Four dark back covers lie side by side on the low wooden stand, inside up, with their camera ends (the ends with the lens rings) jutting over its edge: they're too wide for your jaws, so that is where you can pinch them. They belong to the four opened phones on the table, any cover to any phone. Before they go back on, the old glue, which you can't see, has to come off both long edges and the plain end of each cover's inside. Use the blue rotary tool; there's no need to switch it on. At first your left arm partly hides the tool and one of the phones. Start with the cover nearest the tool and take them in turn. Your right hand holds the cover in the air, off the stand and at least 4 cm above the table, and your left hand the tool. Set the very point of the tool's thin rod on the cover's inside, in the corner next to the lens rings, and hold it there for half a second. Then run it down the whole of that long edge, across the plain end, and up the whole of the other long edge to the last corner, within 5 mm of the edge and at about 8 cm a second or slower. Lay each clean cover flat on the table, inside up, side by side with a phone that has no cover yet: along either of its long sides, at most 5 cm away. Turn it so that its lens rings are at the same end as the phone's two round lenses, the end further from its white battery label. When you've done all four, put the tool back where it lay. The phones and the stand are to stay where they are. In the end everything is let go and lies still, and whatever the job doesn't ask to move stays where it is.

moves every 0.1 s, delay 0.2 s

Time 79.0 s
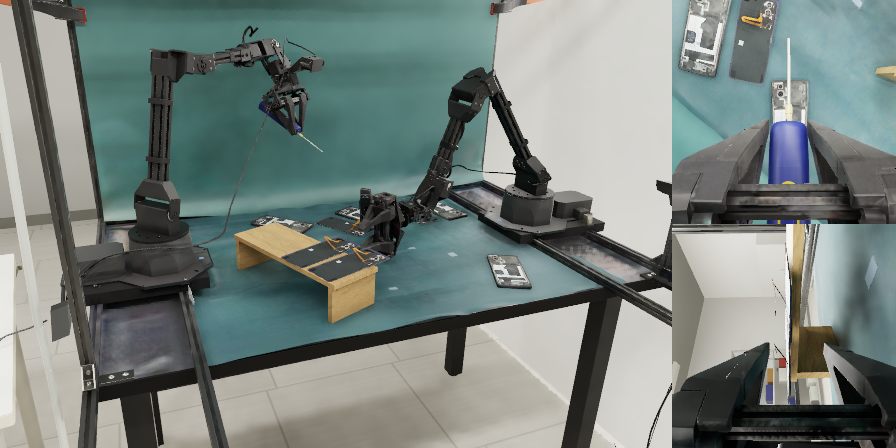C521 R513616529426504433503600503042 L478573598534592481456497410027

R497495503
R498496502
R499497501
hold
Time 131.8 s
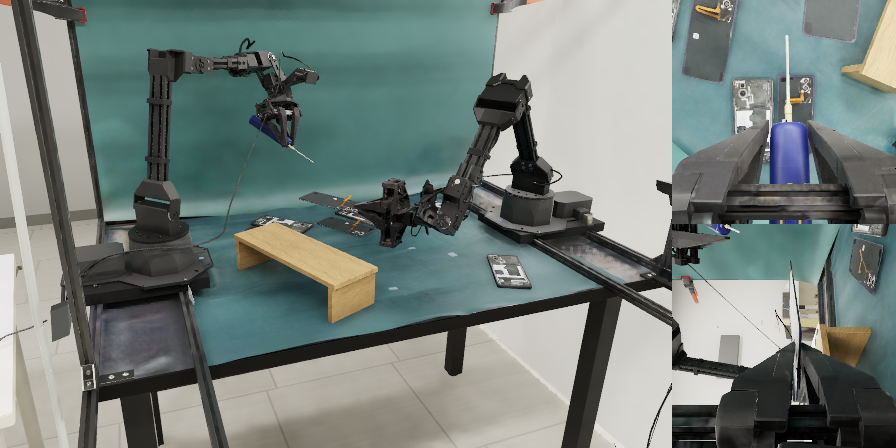C521 R514605554421499561499600500002 L473582591529590468458482411027

R497507525500517498499 L520521480501509501490
R498507527500519498499 L526516476504514500490
R498507524501516499499 L533511471506519499490
R498507519501512499499 L533508471506520499490
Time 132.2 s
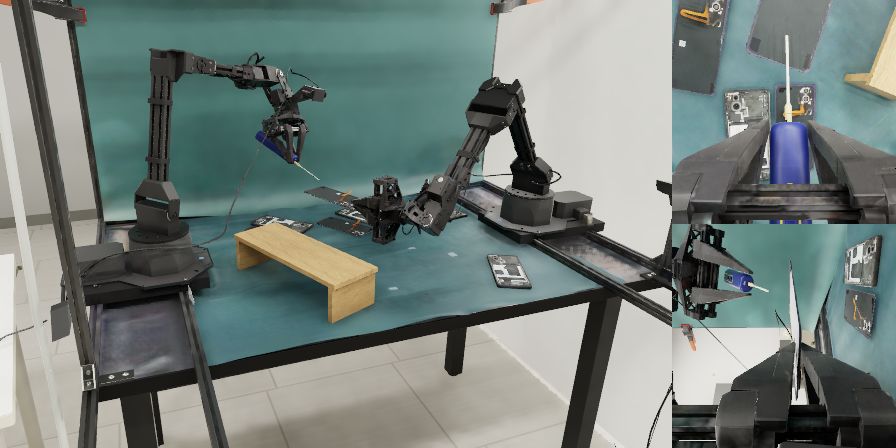C521 R514605562438501578500600498001 L480591584525591467450483415027

R498506512502507499499 L524505478504515500490
R498506507502503499499 L519504482504513500490
R498506506 L516504484504511500490
R498506505 L515504485504510500490
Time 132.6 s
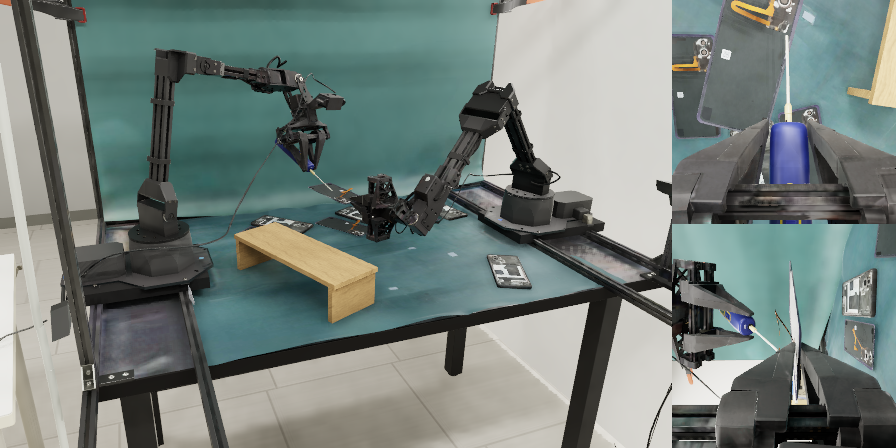C521 R514605565444501583500600498002 L488592576520593469436488424027

R498506505 L513504485503510500490
R498506505 L511503488502509500490
R498505505 L508502491501506500490
R499502502 L508503492502506500490
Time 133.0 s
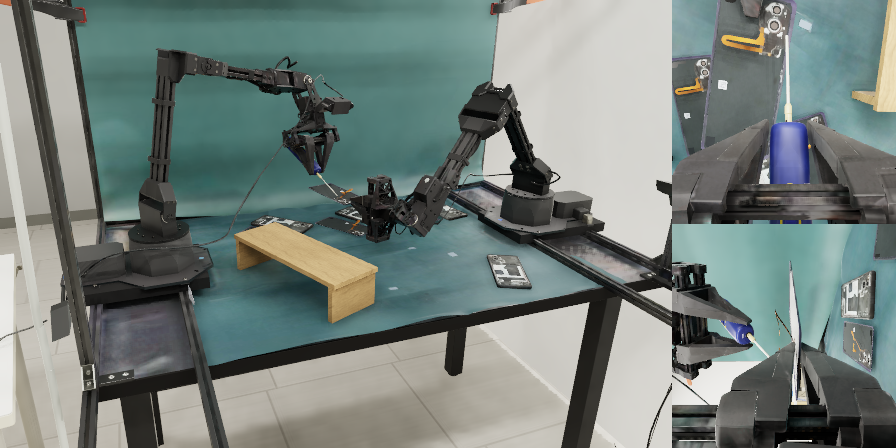C521 R514606566445501583501600499002 L491593573517594470429491430027

L508503492502506500490
L508503492503507500490
L508504491503507501490
L506503493502505501490
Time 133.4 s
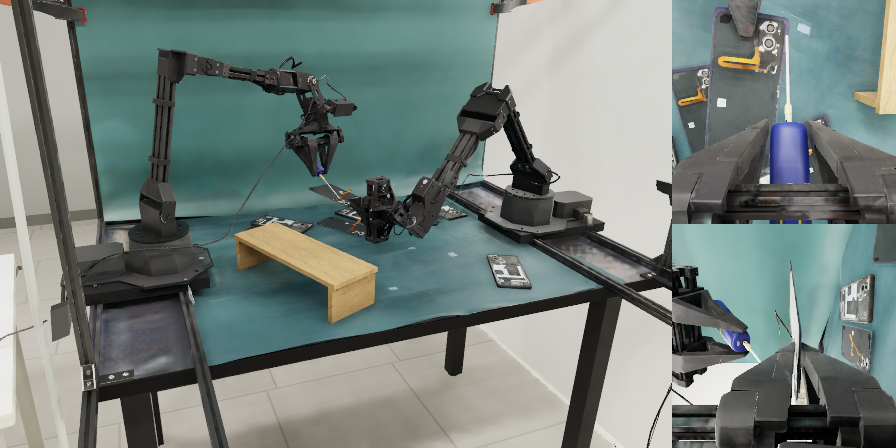C521 R513607567445501583501600500002 L493593571516595472426493433027

L504502494501503501490
L503502497
L502502498
L503502497
